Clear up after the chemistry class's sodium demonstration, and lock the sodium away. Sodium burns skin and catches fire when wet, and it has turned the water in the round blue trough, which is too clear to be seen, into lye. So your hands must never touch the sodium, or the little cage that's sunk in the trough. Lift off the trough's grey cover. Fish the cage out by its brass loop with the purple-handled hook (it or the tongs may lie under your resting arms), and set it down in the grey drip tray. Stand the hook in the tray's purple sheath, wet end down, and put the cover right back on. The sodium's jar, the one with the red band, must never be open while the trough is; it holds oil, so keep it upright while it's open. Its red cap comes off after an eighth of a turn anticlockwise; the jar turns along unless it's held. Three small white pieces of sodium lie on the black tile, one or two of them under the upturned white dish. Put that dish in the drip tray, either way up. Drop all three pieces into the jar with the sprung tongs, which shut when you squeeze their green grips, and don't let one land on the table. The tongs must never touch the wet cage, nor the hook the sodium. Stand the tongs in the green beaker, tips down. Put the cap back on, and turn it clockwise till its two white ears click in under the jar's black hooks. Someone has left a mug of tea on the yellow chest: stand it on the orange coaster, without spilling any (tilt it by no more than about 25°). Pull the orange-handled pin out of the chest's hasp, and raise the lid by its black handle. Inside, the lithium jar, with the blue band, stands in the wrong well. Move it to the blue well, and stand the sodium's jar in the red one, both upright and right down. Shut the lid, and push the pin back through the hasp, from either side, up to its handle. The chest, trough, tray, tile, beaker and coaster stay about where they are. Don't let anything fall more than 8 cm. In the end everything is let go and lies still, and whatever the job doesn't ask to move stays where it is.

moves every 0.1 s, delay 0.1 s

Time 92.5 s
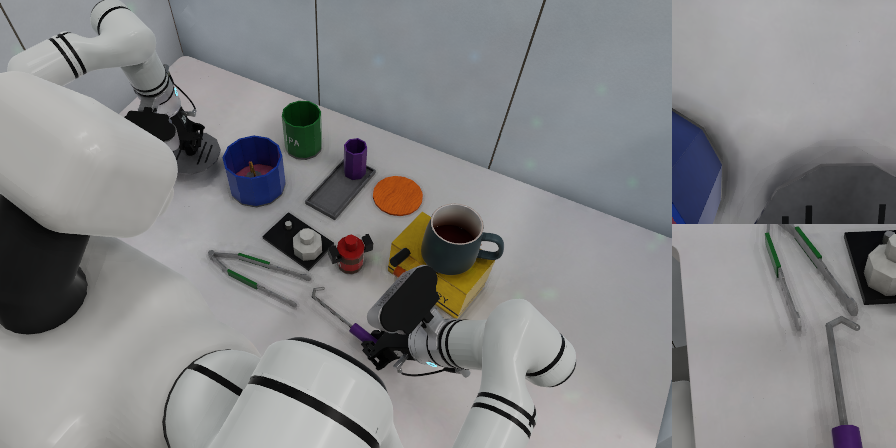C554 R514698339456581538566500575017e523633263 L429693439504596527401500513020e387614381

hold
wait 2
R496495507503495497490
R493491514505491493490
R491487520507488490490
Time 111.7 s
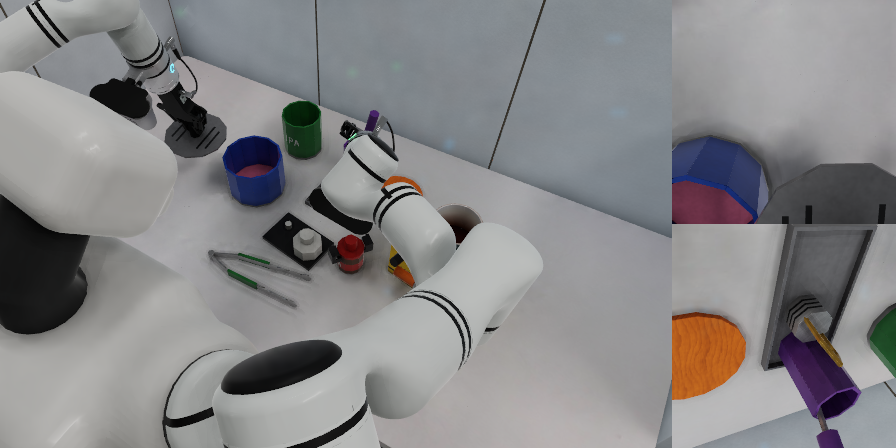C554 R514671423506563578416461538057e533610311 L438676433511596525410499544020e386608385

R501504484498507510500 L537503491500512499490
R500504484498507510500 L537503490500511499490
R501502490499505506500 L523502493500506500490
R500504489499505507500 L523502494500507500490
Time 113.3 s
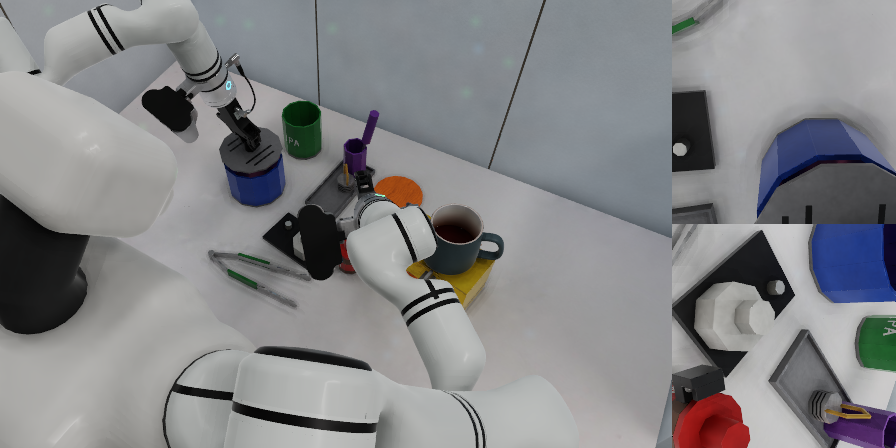C554 R512676392493569572487428568057e536625282 L462678427518596521426499568020e401607386

R501503475498510515500
R501503475498511515500
R500503475498511516500
R501503476498511516500
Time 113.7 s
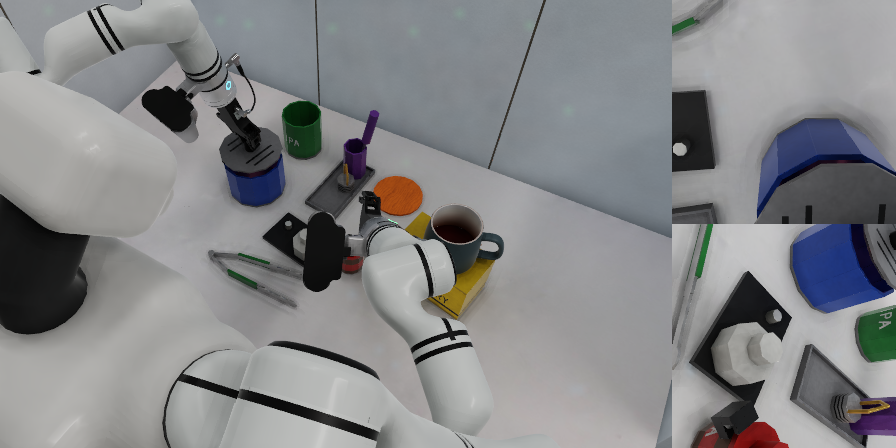C554 R511677382488569572514430570057e534627271 L462678427518596521426499568020e401607386

R501503475498511516500
R501501475498510515500
R501501475498510515500
R501501476498511516500e486502472
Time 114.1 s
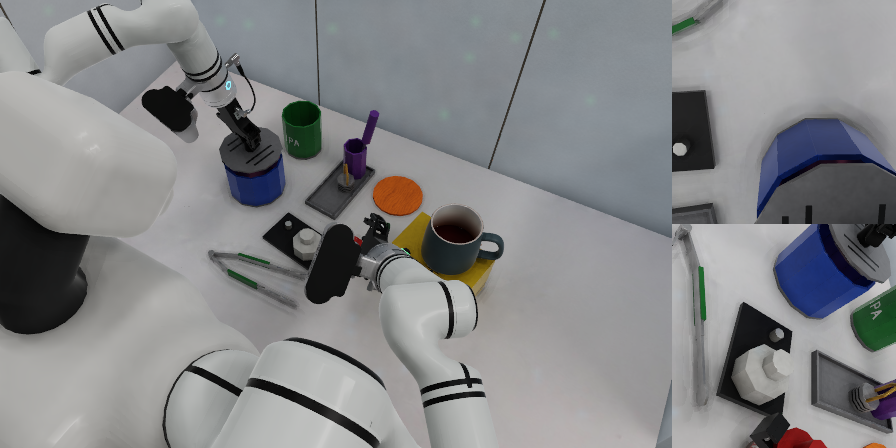C554 R511678372483567572540438568057e531628260 L462678427518596521426499568020e401607386

R501501475498511516500e484501472
R500501475498511516500
R500501476498511516500
R502501476498511516500
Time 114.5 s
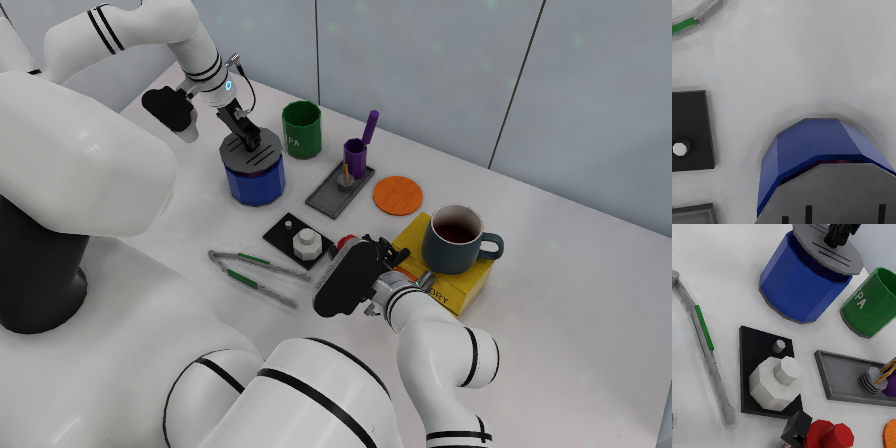C554 R511678363478565573563452561057e526628249 L462678427518596521426499568020e401607386

R502502479498510515500
R503504482498510515500
R505507487498511516500
R506508490498511516500
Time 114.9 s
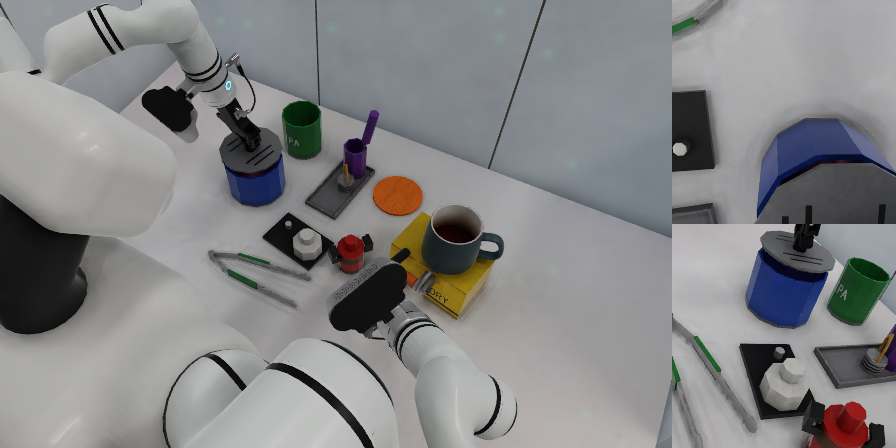C554 R511679355474562575581471552057e523625241 L462678427518596521426499568020e401607386

R506509496499510514500
R506510500499509512500
R504507502499507510500
R503505503500505507500
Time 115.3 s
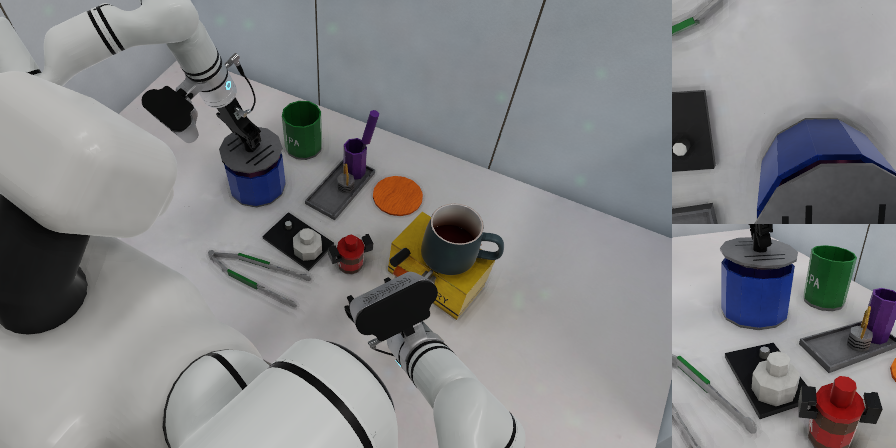C554 R513683353473558577591489540057e520626239 L462678427518596521426499568020e401607386

R502504504500503505500
R502503504500503504500
R503502504500503504500
R502503504500503504500
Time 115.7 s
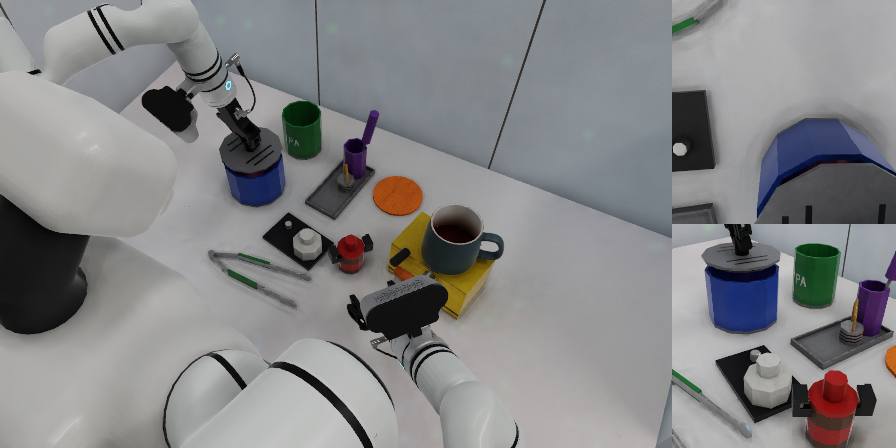C554 R515685354473557577593496536057e520627240 L462678427518596521426499568020e401607386

R502503504500502504500
R501501502
Re495503502
Re495503501
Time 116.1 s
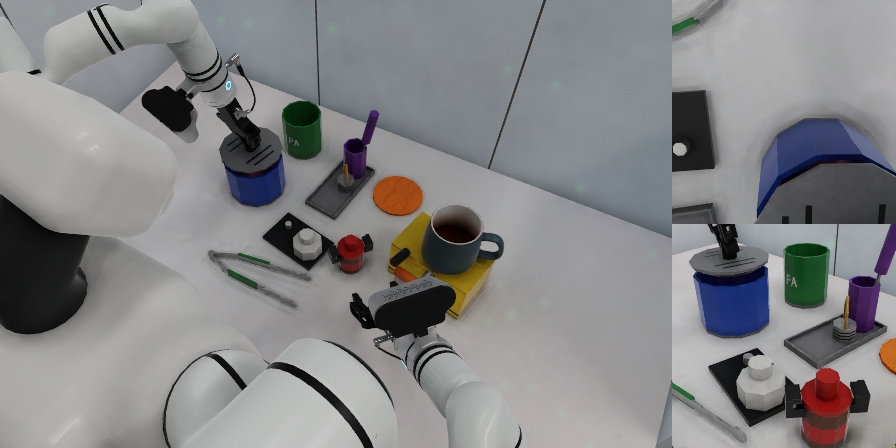C554 R515686355472556578594500533057e519627241 L462678427518596521426499568020e401607386

hold
hold
hold
L501504500
L501507500499499501490
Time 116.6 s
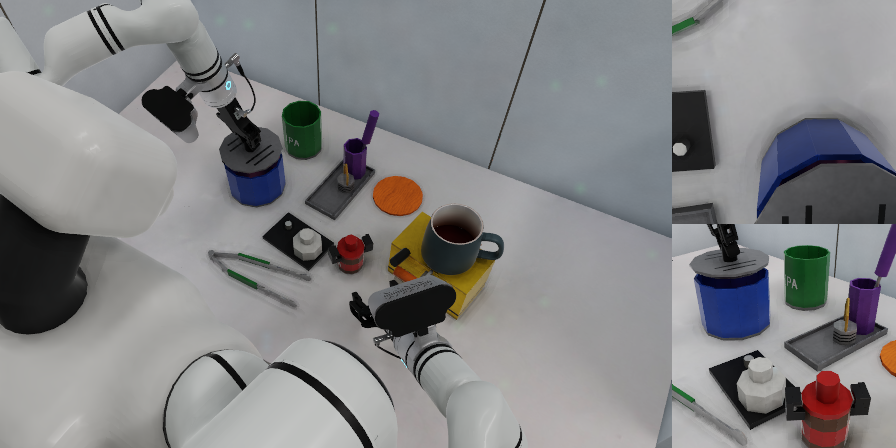C554 R515686355472556578594501533057e518628242 L462679427518596521426499567020e401607386

L501508499
L502504499
L501505499
L500507500
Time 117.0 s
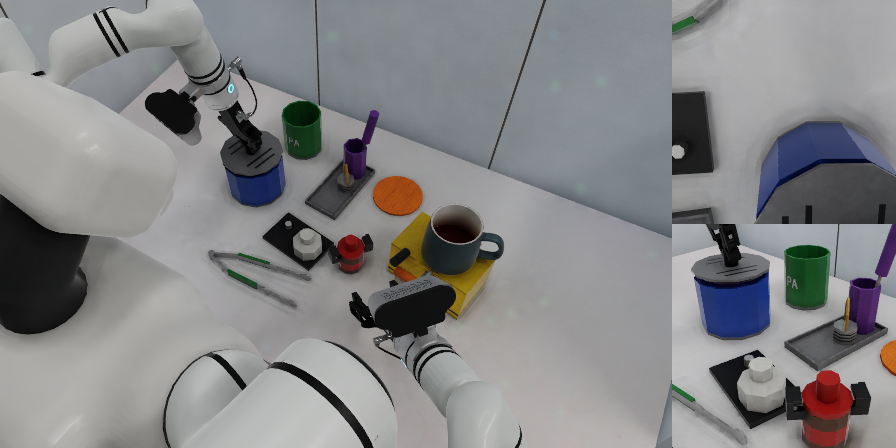C554 R515686355472556578594500533057e518628242 L462681427517596520426499567020e402608386

L500508499
L500505499
L500502499
hold
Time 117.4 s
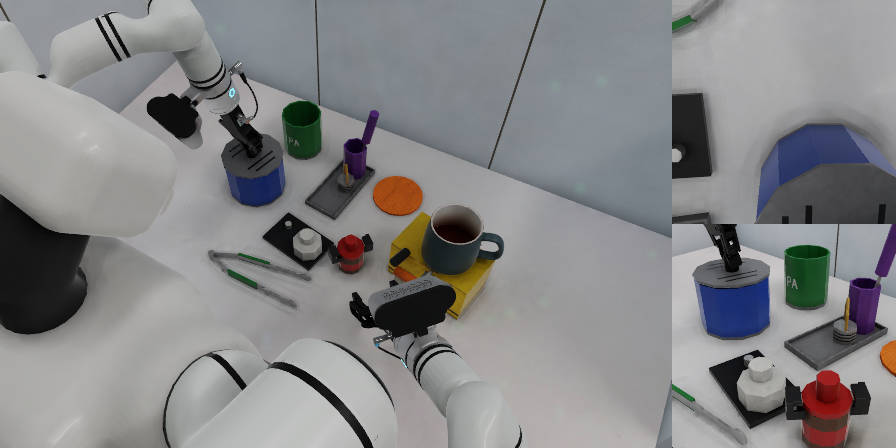C554 R515686355472556578594500533057e518628242 L462683427517596520426499567020e402608385

L500501500500500500518
L500501500500500500518
L500501500500500500513
hold
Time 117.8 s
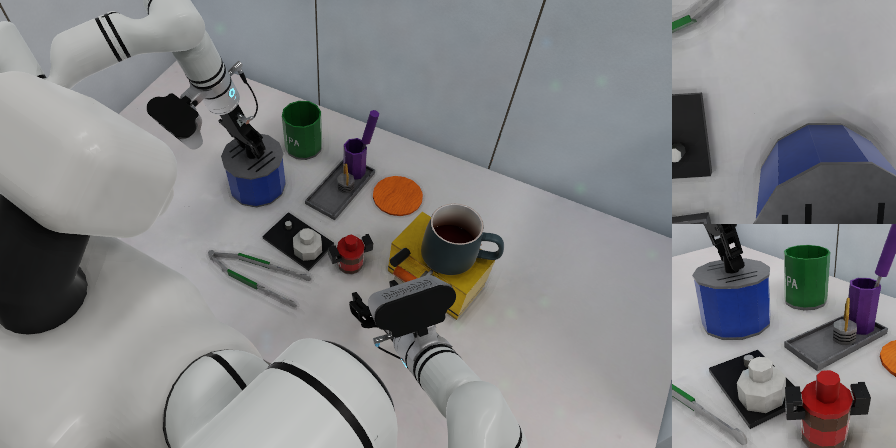C554 R515686355472556578594500533057e518628242 L462683427517596520426499567036e402608385

hold
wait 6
L500487497500501500500
L499473495
L507473487502507497500
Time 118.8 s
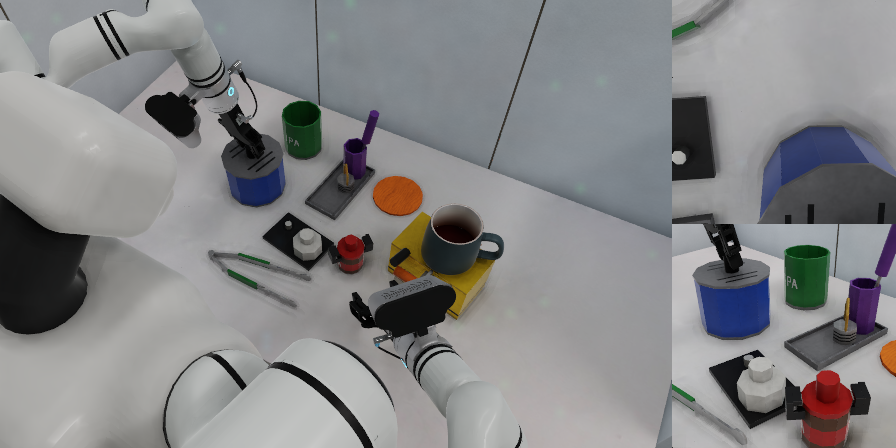C554 R515686355472556578594500533057e518628242 L462680426518596520426500567036e401608385

L513481478503512494500
L508492482502508496500
L508494482502509497500
L514493474503513495500
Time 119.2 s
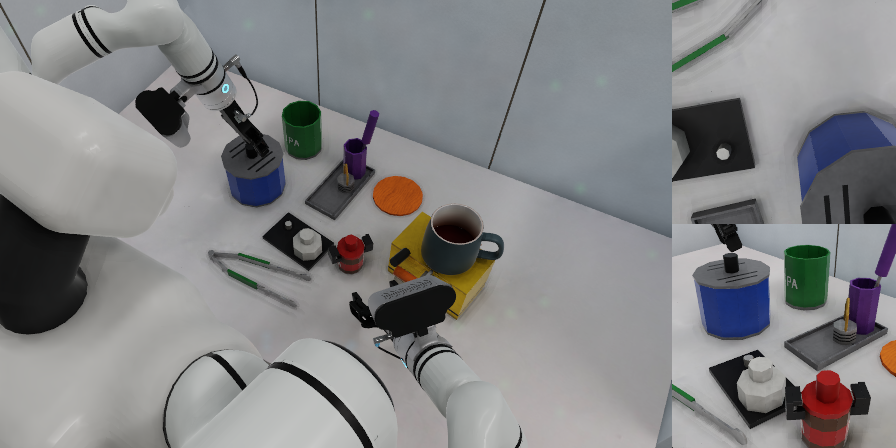C554 R515686355472556578594500533057e518628242 L466673419526594520436501577036e397609385

L511495478502510496500
L511499478502510496500
L516499473502513494500
L513500477501510495500
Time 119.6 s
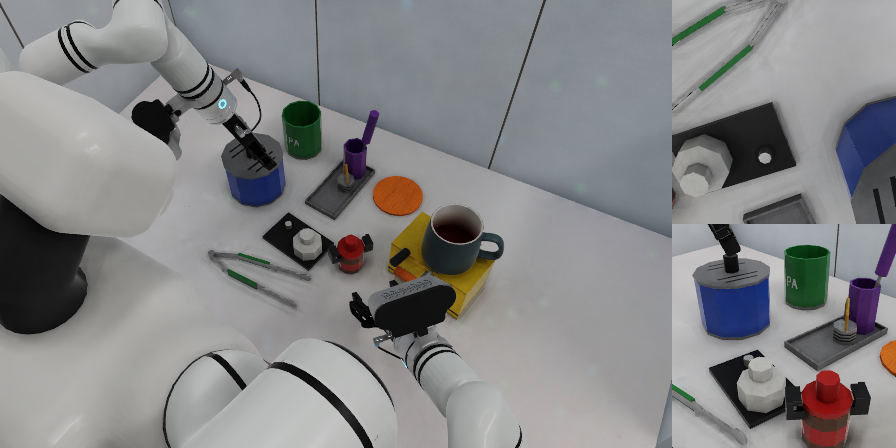C554 R515686355472556578594500533057e518628242 L472671409536592519450502587036e394612383

L512504478502510495500
L516507473503513494500
L512506479501509496500
L510508483501508496500
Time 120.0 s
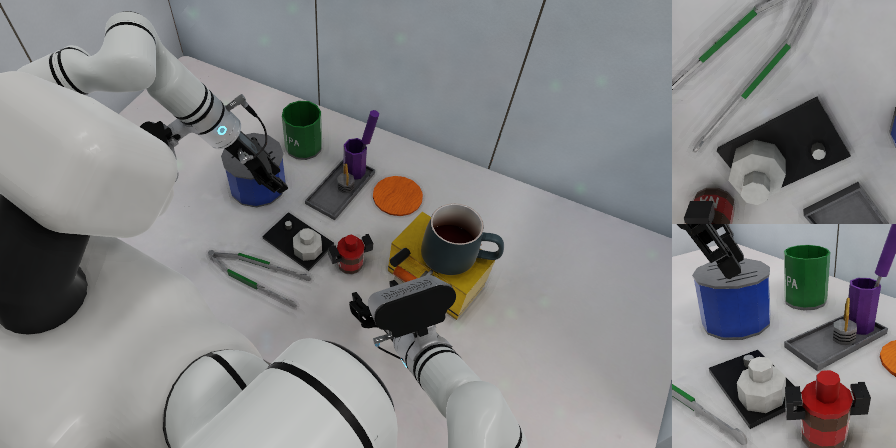C554 R515686355472556578594500533057e518628242 L477673399545588515465502594036e391616380

L510512483502510495500
L509513482502509495500
L506507489501505497500
L505506491500505498500
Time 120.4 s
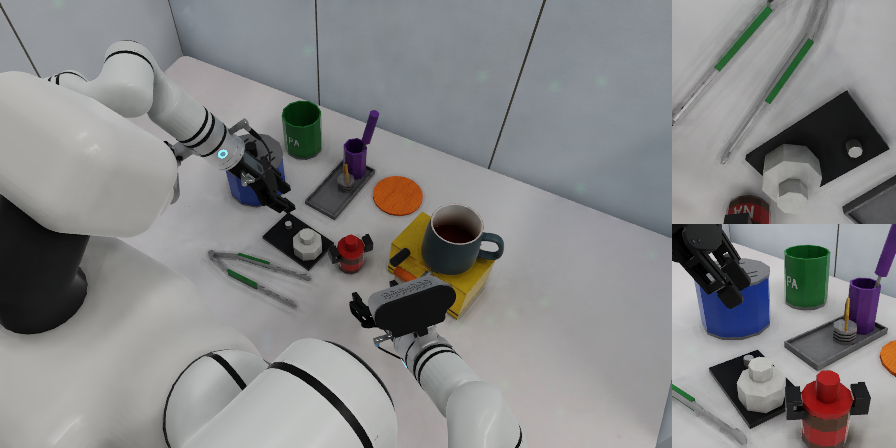C554 R515686355472556578594500533057e518628242 L481677393551585511477501597036e388620376

L506507492501505498500
L504508492500503498500
L504505494500503498500
L502504496501503499500
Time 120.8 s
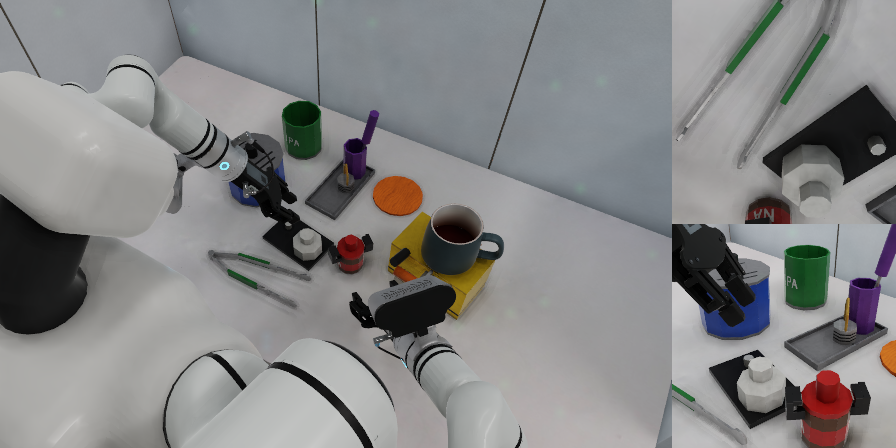C554 R515686355472556578594500533057e518628242 L483680390555583509484500599036e387622375

L502504495501503499500
L503504495500502499500
L503504495500502498500
L502503497
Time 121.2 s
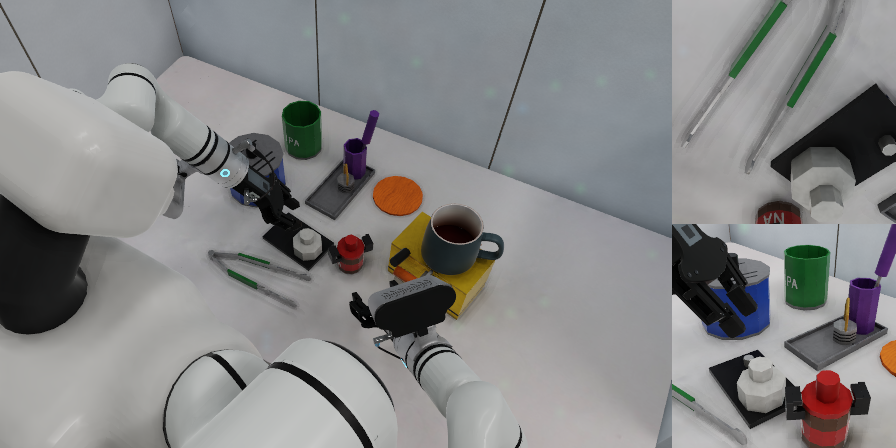C554 R515686355472556578594500533057e518628242 L484682388556582507488500599036e387623373

L500502499
hold
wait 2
L504513500
L508527501
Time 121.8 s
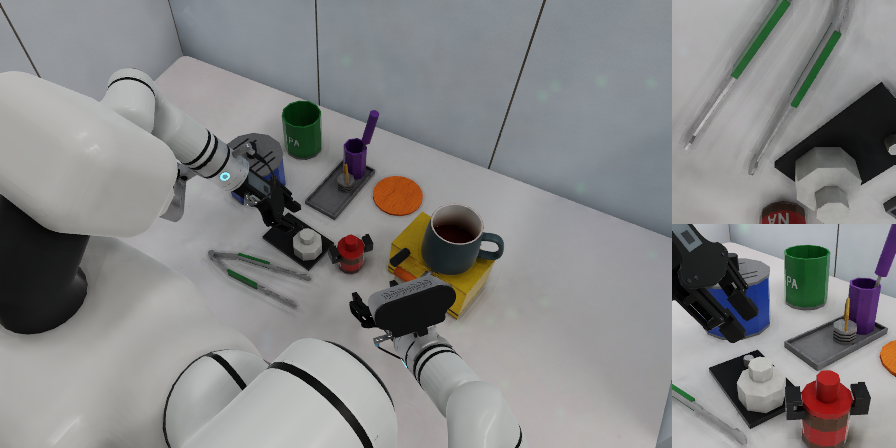C554 R515686355472556578594500533057e518628242 L485683387557582507489500599036e386624372

L509529500
L509523499
L506512499
L504509499
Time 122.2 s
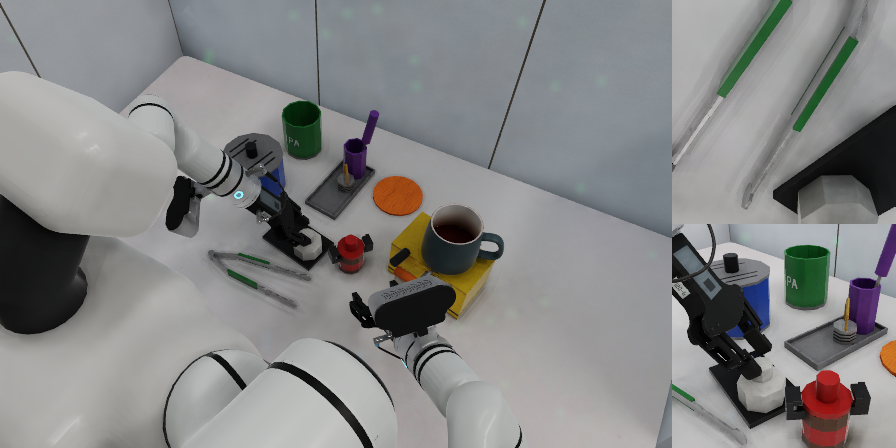C554 R515686355472556578594500533057e518628242 L488694388557582507489500599036e389627370

L505510500
L503507500500501501492
L502501500500501500492
L500500500500500500484
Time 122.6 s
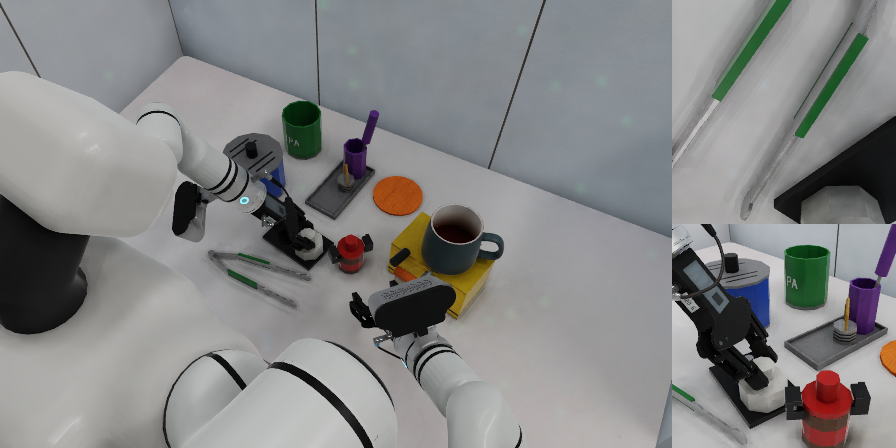C554 R515686355472556578594500533057e518628242 L489697388557582507489499599033e391627369

L498501500500499501484
L498502500500500501485
L498502499500500501486
L498502500499500501492
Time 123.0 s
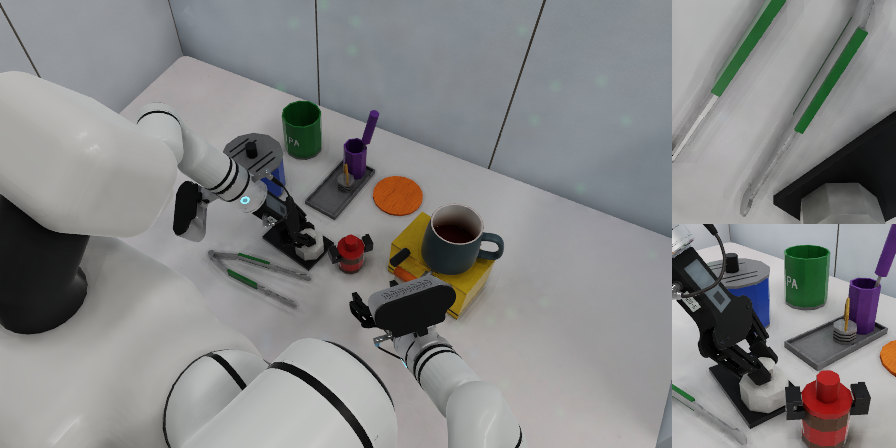C554 R515686355472556578594500533057e518628242 L490696388557582507489499599024e391627369

L498502499500500501492
L498495499500500501492
L497489500
L499484501
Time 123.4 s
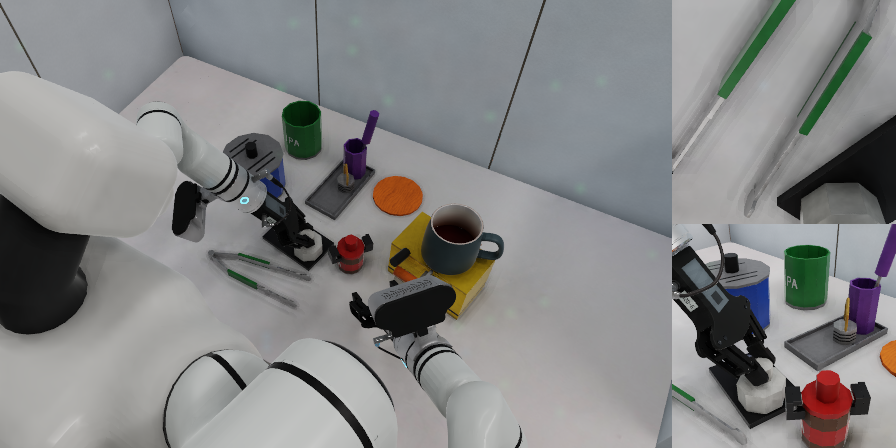C554 R515686355472556578594500533057e518628242 L489695387557582506489500599024e391627369

L500483501
L500490501
L500496501
hold
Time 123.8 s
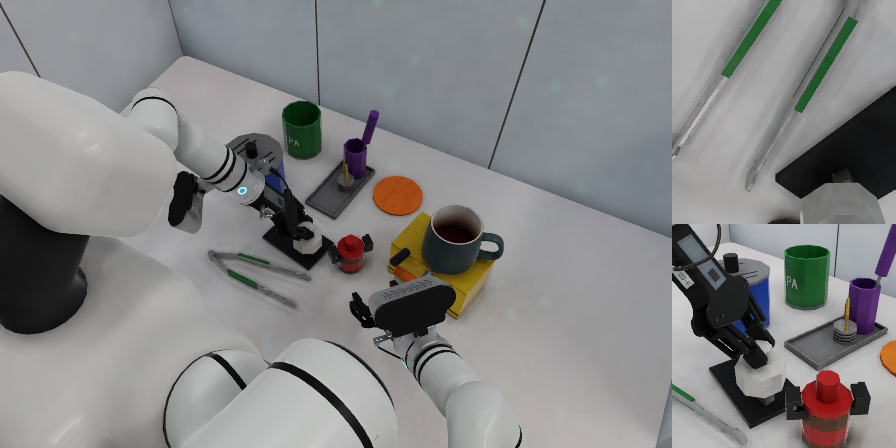C554 R515686355472556578594500533057e518628242 L489691387557582507489500599024e391626371

hold
hold
L505499515500499500490
L509500530500498499490
L508500527
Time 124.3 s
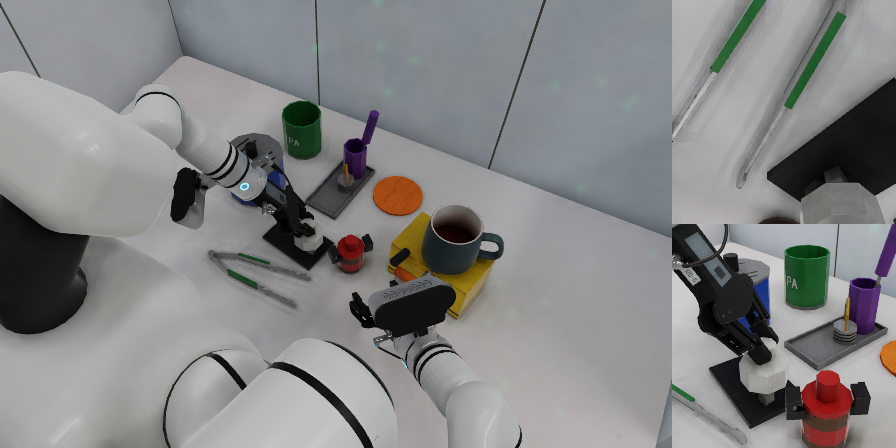C554 R515686355472556578594500533057e518628242 L490691391557582507488500599024e392624372

L508500525500498500490
L510500530500497500490
L512499535500497500490
L507499520
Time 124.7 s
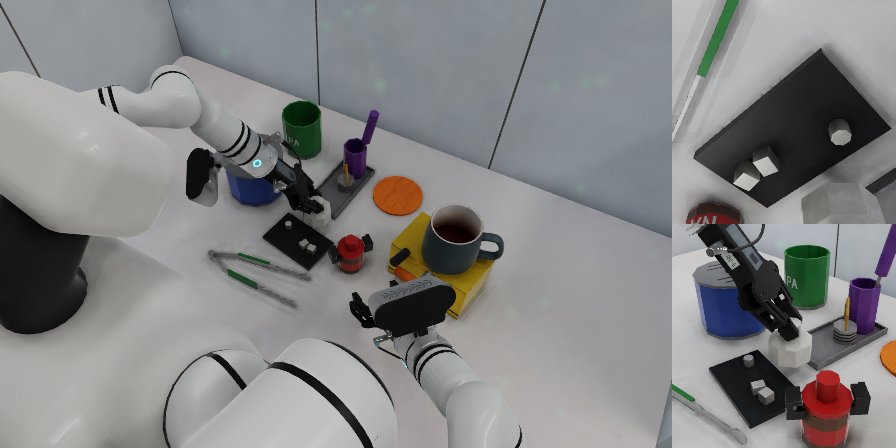C554 R515686355472556578594500533057e518628242 L493691404556582509485500599024e398621376

L507499516
L507502520500499499490
L508501521500497499490
L507501515
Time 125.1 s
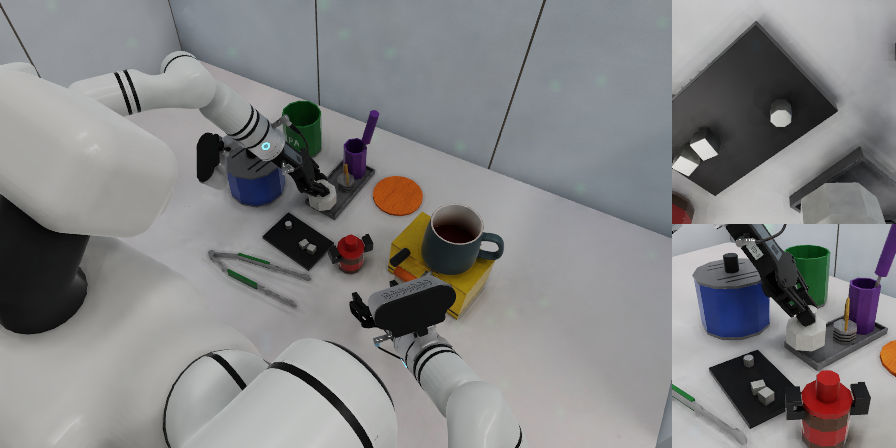C554 R515686355472556578594500533057e518628242 L496692413556582510483499599024e403618379

L506501511
L504504506
L503507501
L502508500
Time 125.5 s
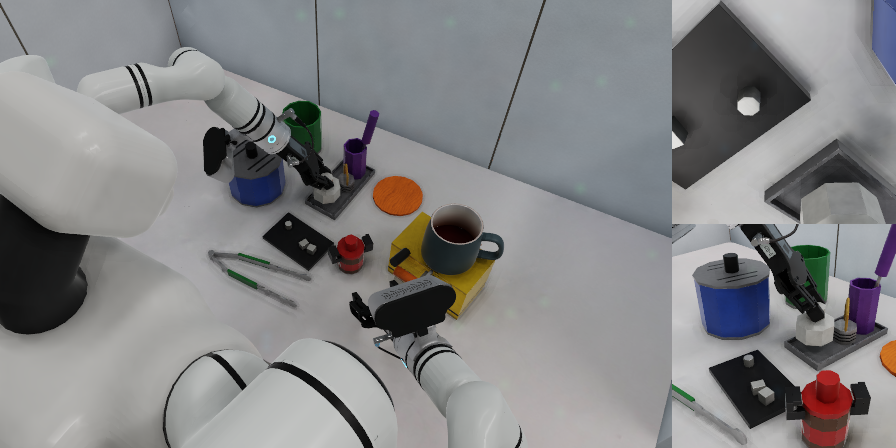C554 R515686355472556578594500533057e518628242 L497693417556582511482500598024e407616379

L501507500
L501506500
L501506500
L502506500
